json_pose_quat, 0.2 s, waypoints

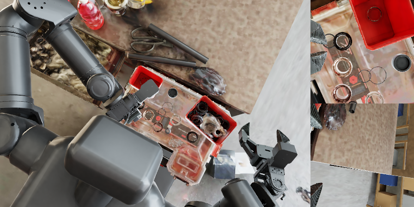R 378 -342 183, 78 21 -58, 27 -96 2, 95. L 203 72 50, 10 -4 -99, -37 -93 0, 15. Camera 148 -50 1061, 12 7 -99, 50 -87 0
{"right": {"position": [0.378, -0.342, 0.183], "rotation": [0.054, -0.882, -0.123, -0.452], "gripper": 0.095}, "left": {"position": [0.203, 0.072, 0.050], "rotation": [0.010, 0.981, -0.189, 0.051], "gripper": 0.015}}

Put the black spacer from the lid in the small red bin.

{"left": {"position": [0.204, 0.072, 0.043], "rotation": [0.010, 0.981, -0.187, 0.051], "gripper": 0.016}}
